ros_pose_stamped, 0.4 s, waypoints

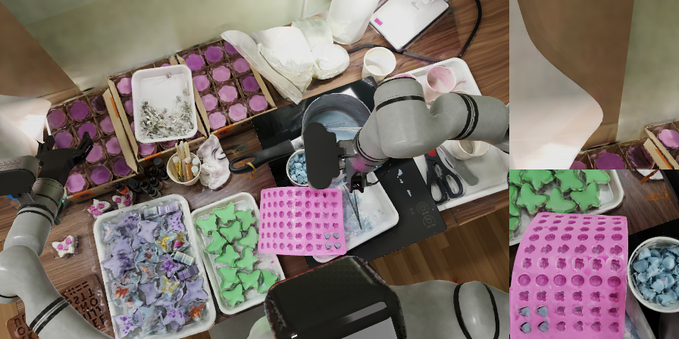R 247 -175 175, 0 -1 -100, 94 -34 0, 9. L 523 309 136, 78 -24 -58, -28 -96 3, 66. Camera 133 59 1008, 22 -9 -97, -37 -93 0
right_pose: {position: {x: 0.2472, y: -0.1754, z: 0.1746}, orientation: {x: 0.817, y: 0.576, z: -0.003, w: 0.002}}
right_gripper: {position: 0.0090}
left_pose: {position: {x: 0.5226, y: 0.3094, z: 0.1360}, orientation: {x: 0.879, y: -0.120, z: 0.454, w: 0.077}}
left_gripper: {position: 0.0656}

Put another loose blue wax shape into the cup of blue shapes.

right_pose: {position: {x: 0.2927, y: -0.1034, z: 0.1707}, orientation: {x: 0.914, y: 0.406, z: 0.000, w: 0.000}}
right_gripper: {position: 0.0019}
